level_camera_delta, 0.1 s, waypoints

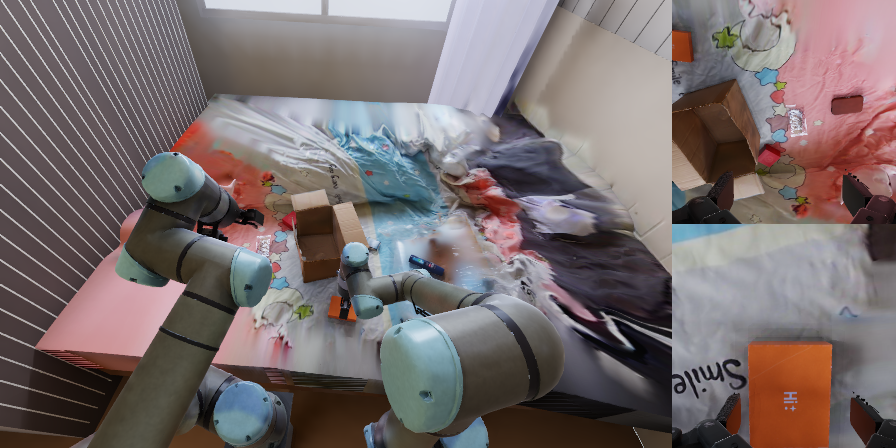R 63 936 445, -3 100 -1, -17 -1 -98, 88. L -230 538 473, 1 87 49, -100 -2 5, 87. Camera 987, 2 75 66, 100 -3 0

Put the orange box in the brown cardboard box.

R500515505501499500500
